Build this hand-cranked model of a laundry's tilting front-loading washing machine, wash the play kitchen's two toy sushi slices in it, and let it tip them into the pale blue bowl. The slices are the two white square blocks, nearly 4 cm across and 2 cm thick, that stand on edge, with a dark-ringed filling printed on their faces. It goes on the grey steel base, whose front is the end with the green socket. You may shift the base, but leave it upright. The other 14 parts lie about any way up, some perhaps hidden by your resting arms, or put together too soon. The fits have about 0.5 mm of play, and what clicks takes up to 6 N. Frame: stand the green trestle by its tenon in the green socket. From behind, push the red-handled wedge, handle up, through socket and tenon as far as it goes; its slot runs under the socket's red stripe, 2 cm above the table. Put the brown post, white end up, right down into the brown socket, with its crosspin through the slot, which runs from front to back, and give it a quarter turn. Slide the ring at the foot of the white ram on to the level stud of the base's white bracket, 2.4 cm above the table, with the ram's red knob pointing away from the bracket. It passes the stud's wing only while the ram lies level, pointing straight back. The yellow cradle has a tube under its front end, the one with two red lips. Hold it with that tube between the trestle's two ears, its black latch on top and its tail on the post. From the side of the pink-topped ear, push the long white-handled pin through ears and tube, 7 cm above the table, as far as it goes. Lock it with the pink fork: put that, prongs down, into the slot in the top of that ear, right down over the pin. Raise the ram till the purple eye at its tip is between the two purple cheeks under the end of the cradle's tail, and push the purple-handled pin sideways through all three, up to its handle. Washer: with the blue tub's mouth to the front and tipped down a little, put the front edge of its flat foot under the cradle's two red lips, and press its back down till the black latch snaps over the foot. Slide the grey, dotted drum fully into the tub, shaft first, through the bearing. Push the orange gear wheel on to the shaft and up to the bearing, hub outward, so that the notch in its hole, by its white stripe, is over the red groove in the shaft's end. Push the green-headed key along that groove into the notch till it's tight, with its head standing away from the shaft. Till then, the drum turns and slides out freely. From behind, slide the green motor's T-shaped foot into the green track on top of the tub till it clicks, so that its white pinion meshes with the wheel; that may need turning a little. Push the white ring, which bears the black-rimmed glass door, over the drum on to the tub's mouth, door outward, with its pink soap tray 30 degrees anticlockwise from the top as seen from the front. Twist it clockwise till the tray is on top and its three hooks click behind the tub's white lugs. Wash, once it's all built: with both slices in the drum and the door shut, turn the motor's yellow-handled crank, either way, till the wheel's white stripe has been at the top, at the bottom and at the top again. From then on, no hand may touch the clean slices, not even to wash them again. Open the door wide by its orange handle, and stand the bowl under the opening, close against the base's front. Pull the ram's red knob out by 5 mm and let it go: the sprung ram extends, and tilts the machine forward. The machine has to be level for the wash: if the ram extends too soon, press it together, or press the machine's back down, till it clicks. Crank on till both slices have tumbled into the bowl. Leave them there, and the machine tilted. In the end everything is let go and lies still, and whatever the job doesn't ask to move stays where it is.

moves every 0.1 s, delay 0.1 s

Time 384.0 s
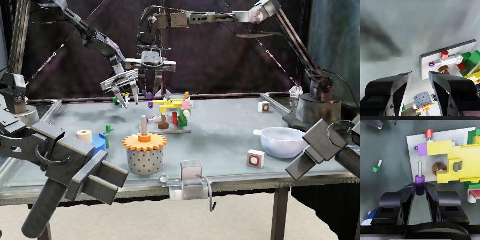C517 R476568510492600497600508505014 L461583534537578449407534484027

R499494493501495503490 L520501503503499498500
R499494496501497502490 L517500502503499498500
R500493496501497502490 L516500502
R500493497500497502490 L517500501
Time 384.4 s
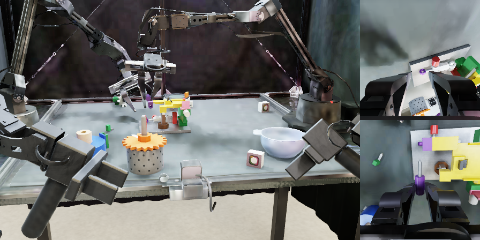C517 R475569508491600498599509511014 L467586534538578451408535484027

R500493496 L517499501
R499491498 L513497501
R500490498 L511496501
R500491498 L510496501
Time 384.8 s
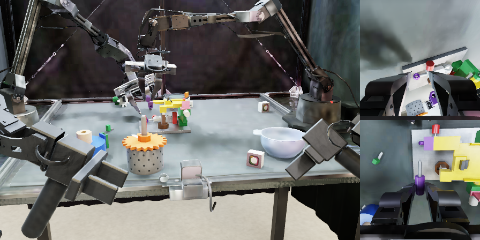C517 R475570507491600498599510513014 L471588534538578451408535484027

R500491498 L510496501502499498500
R500491498 L510496502502499498500
R500491498 L511496501502499498500
R500493498 L510496501
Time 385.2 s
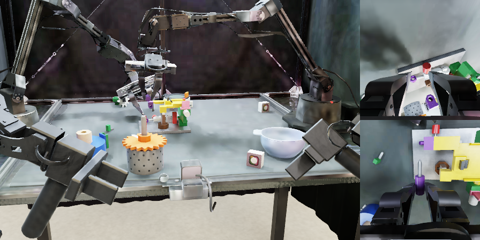C517 R475569507490599498599510513014 L474589534539578451408536483027

R500496498 L509495501
R500498499 L507494501
L505494502
L504493502
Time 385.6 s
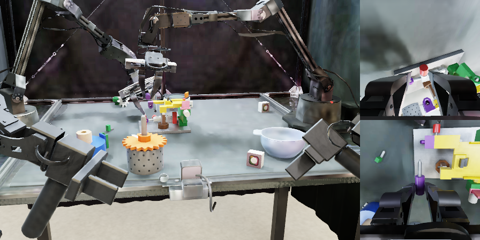C517 R475568507489599498598511514014 L475590533539578452408536483027

L504493502
L504493502
L504493502
L503494501
L502494501
L501495501
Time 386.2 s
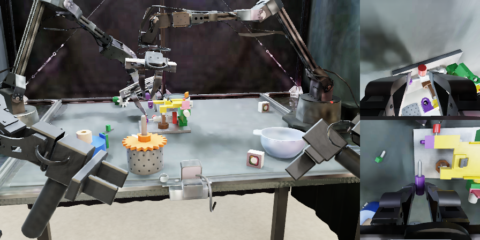C517 R475567507489599497598511514014 L476589534540578452408536483027

L501495501
L501495501
L500496501
L500496501
L501495501
L500496501
L500496501
L500496501
L500496501
L500496501
L500497500
L500498500
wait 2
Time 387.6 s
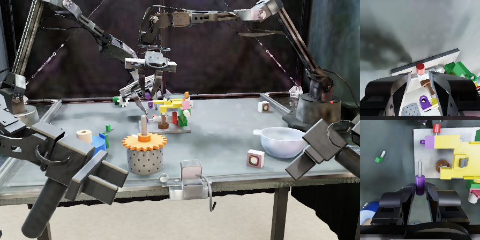C517 R475567507489599497598511514014 L476588534540578453409537483027

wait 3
L501505498
L502510495500500501500
L502511493
L501513491
L500515492
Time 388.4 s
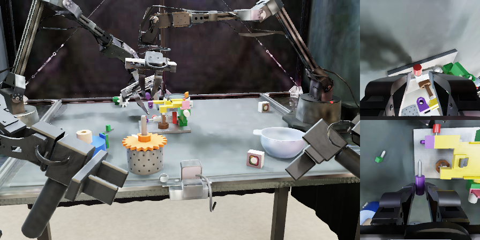C517 R475567507489599497598511514014 L478588534541579454409538484027

L499515492497500502500
L499515492498500502500
L498515492
L498515492
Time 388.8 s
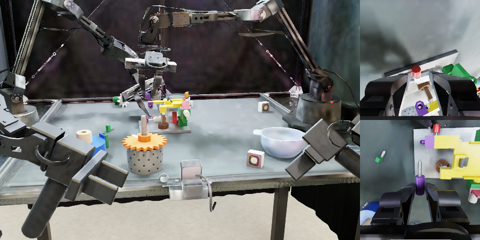C517 R475567507489599497598511514014 L479590533542579455409539483027

L498514493
L498511493
L497509494
L497508494
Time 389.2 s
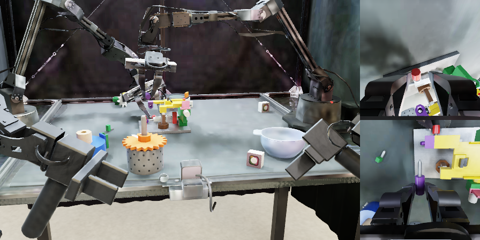C517 R475567507489599497598511514014 L480591532542579455409538483027

L497508495
L497509495
L498509494
L497509495
L497509495
L497508495
L497508495
L498509494
L498507495
L498504497
L497504498
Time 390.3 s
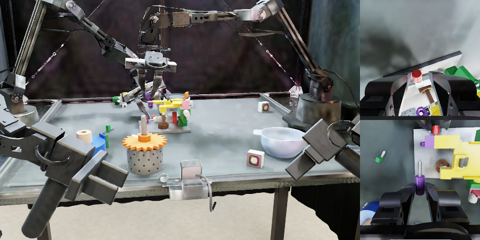C517 R475567507489599497598511514014 L480592531541579454409538483027

L497504497
L498504498
L498504498
L497504498
L498503498
L497504498
L497504497
L498504498
L498504498
L497504497
L498503498
L498503498
L498504498
L498504498
L498504498
L498504498
L498503498
L498503498
L498503498
L498503498
L498503498
L498503498
L498503498
L499502499
L499502498
L499503498
L499502498
L499502498
L499502498
L499502498
L499502498
L499502498500501500474
L499502498500501500474
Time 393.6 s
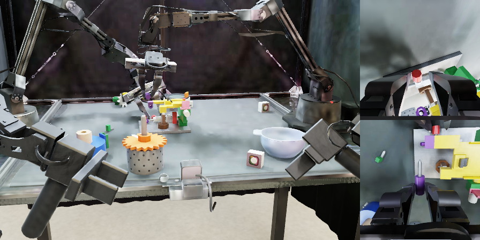C517 R475567507489599498598511514014 L479593531541579454409537482020

L501501499500501499487
L500501499500501500488
L500501498500501500488
L501501498500500500488
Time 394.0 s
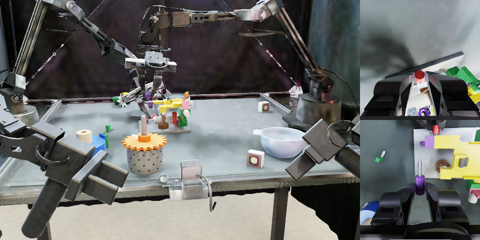C517 R475567507489599498598511514014 L479593531541578453409537482013

hold
hold
L500501498
hold
L500501498
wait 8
L501499499500500503490
L501498499499500507490
L501497498499500510490
L501495498499501510490
L501495500499502510490
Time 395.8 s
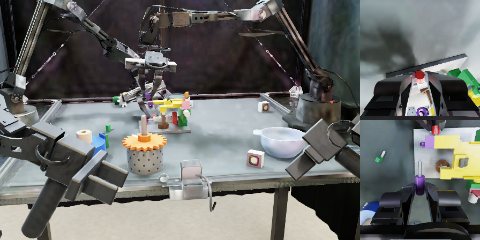C517 R475567507489599498598511514014 L479593531535580452406529480013

L501493501499502510490
L502492501500502510490
L502492501500502510490
L502492502500502510490
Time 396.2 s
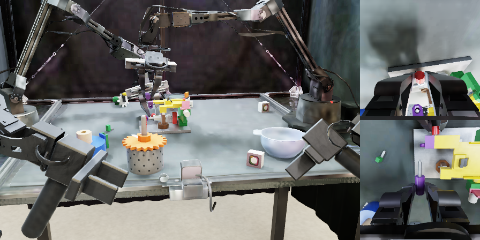C517 R475567507489599498598511514014 L478592531523583450403515480013

L502492502499501509490
L503492502500501509490
L503492502500501510490
L502493502500501506490
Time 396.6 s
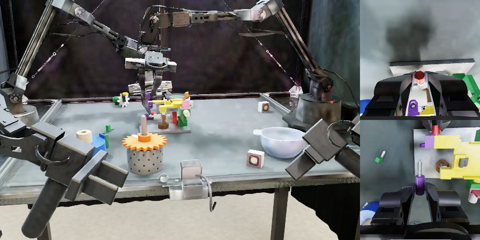C517 R475567507489599498598511514014 L478591531514584448402504480013

L502494502
L502495502
L503495501
L502495502
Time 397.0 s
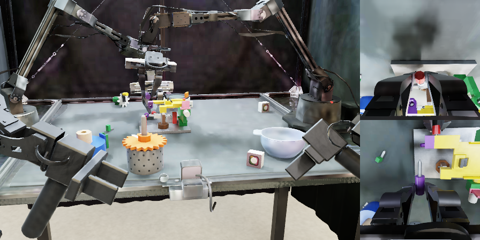C517 R475567507489599498598511514014 L478590531510584447402500481013

L503495502
L502495502
L502494502
L502494502
L502494502
L502495502
L502495502
L502496501
L502496502
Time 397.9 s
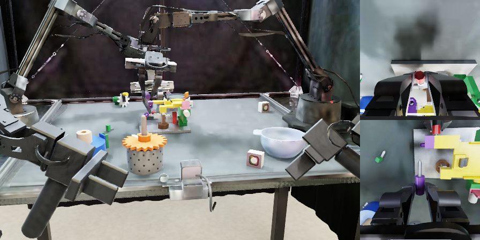C517 R475567507489599498598511514014 L478590531509585447402499481013

L501496501
L502496501
L502496501
L502496501
L502496501
L502496501
L502496501
L502496501
L502497501
L502496502
L502495502500500502490
L502495501499500506490
L502495502499500507490
L503494502500499507490
